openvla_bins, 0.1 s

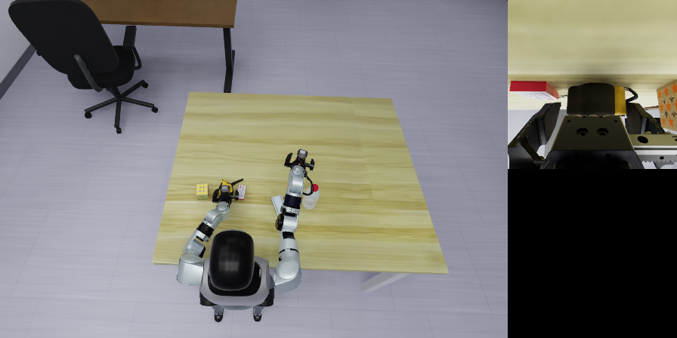R 199 -48 1161, 29 -48 83, -94 -29 16, 80. L -123 99 1277, 2 -44 90, -100 -5 0, 79. Camera 1160, 2 -54 -84

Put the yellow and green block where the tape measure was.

128 128 128 128 128 128 255 127 126 119 128 128 128 255
